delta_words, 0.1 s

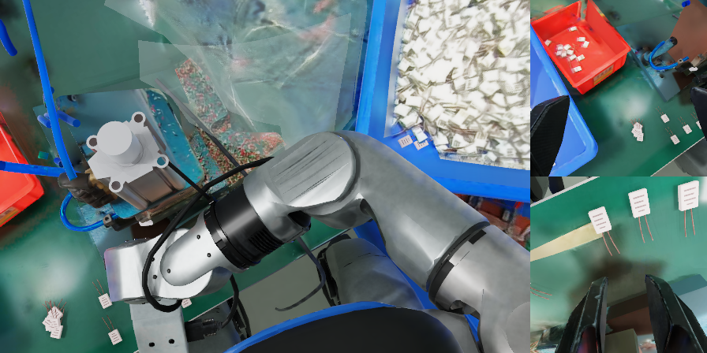R -115 722 24, -5 100 4, -99 -4 -15, 25. L -276 543 -38, 3 59 81, 100 -4 -1, 82. Camera 747, 0 98 18, 100 0 0

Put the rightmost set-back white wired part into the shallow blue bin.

R right 18 up 7 away 4 ccw 9 open 1 L right 0 tipaway 0
